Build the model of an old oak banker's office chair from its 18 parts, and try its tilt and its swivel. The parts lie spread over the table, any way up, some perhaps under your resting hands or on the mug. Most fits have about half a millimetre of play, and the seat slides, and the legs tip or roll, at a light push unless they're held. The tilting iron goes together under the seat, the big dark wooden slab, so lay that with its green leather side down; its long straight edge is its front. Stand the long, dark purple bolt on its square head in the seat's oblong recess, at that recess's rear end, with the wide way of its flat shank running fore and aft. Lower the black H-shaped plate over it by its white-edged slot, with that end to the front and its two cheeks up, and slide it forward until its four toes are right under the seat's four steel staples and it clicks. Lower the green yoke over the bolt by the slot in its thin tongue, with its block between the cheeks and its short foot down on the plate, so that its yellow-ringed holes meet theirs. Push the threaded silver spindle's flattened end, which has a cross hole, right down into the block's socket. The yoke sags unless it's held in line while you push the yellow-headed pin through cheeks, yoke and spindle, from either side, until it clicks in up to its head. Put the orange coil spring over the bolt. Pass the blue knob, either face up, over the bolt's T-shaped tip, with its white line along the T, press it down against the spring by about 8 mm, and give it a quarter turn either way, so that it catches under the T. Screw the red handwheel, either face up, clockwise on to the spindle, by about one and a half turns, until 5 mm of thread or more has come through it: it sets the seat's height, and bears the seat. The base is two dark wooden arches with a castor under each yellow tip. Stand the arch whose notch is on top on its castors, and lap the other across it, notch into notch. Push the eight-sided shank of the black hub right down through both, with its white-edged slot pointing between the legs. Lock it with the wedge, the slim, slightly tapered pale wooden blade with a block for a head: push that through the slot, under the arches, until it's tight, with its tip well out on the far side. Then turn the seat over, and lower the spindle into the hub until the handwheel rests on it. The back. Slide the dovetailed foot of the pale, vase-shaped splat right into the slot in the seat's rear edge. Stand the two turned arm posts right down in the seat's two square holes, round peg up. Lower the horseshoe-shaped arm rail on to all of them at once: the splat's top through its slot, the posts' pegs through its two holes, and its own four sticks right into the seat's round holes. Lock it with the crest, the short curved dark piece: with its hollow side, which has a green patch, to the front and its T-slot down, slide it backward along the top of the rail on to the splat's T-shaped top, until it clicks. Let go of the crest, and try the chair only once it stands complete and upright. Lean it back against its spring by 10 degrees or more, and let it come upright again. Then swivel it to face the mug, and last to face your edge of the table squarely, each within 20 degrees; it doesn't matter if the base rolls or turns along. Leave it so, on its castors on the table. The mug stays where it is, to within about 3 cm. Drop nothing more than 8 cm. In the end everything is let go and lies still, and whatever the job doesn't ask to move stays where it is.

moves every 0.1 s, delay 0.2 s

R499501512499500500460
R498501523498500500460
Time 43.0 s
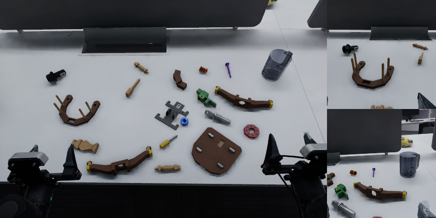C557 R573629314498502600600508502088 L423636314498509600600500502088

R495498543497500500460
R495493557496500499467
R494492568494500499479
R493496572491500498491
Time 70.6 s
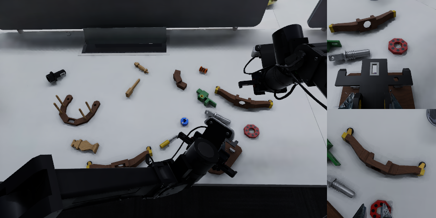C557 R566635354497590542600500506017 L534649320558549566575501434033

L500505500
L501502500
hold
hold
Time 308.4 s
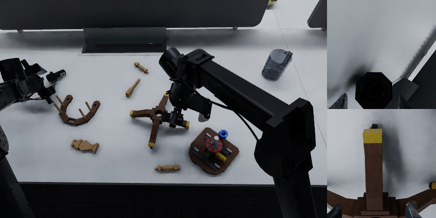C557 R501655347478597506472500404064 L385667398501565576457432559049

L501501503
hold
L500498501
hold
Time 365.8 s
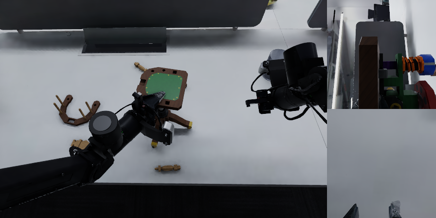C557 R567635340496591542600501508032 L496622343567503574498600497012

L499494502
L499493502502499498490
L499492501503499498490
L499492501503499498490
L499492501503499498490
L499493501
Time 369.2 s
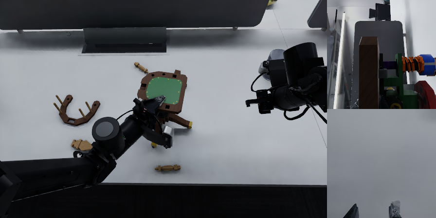C557 R567635340496591542600501508032 L496628343567501574499600499012

L499509500
L499506500
L500505500
L500505499
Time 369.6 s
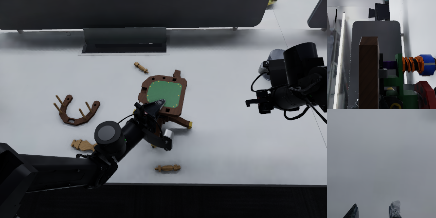C557 R567635340496591542600501508032 L496632343567501574499600499012

L500505499
L500504499
L500504500
L500505500
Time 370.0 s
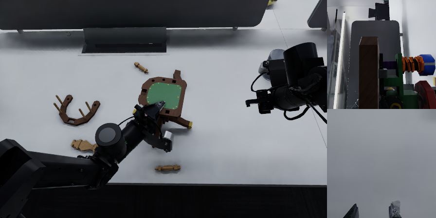C557 R567635340496591542600501508032 L496634343567501574500600500012

L500505499
L500503499
L500503499
L500503500
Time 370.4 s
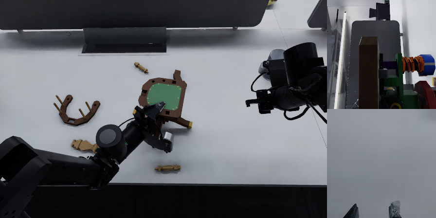C557 R567635340496591542600501508032 L496635343567500575500600500012

L500502500
L500502499
L500503499
L500503500
L500502500
L500503499
L500503499
L500503500
L500502500
L500502499
L500503499499500501536
L500503500499500501536
L500505500498500501528
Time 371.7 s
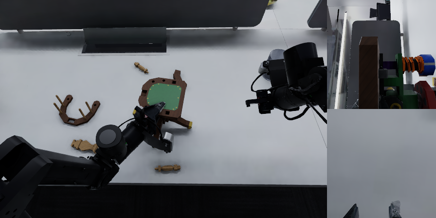C557 R567635340496591542600501508032 L496635343567499574500600501015

L500512500495500503509
L500514499495500503500
L500515500495500503500
L500515500495500503500
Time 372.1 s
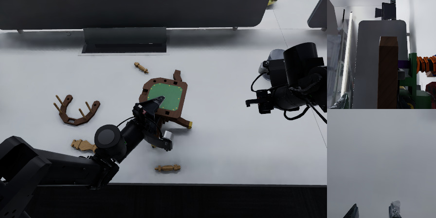C557 R567635340496591542600501508032 L496631343567495574503600504046

L500516500494500503500
L494516493494500504500
L488516487494500504500
L483517482494500503500
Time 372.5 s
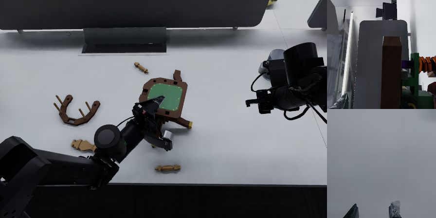C557 R567635340496591542600501508032 L496631343567494574503600505046

L481517480495500503500
L481515479495501503489
L481514479495501503489
L478518481487498509493
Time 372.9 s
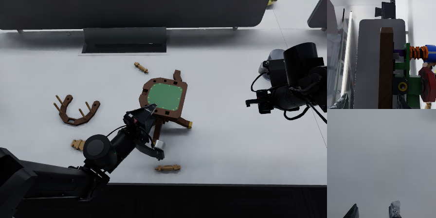C557 R567635340496591542600501508032 L490632336566495575502600504045

L475522482480494514500
L469533488470490521500
L464547492462488527500
L462552494457488528500
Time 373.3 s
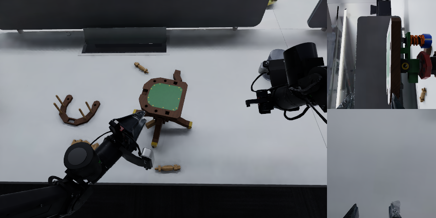C557 R567635340496591542600501508032 L482629329564505577497600497036

L459553493456488527500
L457552491455488526500
L456549490455488524500
L454548488454489522500
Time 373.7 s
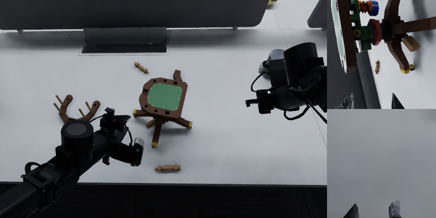C557 R567635340496591542600501508032 L469638330544552573475586455036

L452546486454489521500
L452542483455491518500
L453539481457492515500
L457534479462494511500
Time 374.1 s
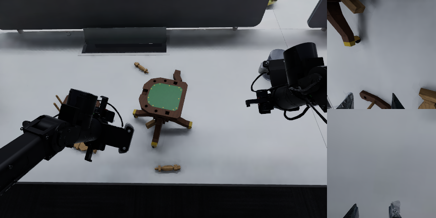C557 R567635340496591542600501508032 L454650333519588544470548417036

L461529478467496508500
L471521477475498505500
L479515477482499503500
L489509478487500501500
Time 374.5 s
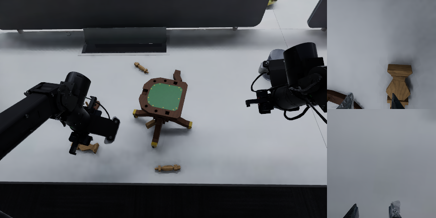C557 R567635340496591542600501508032 L439660332506599512475513404036

L495505480489501500500
L498504481490500500500
L499504481491500500500
L499505480491500500500
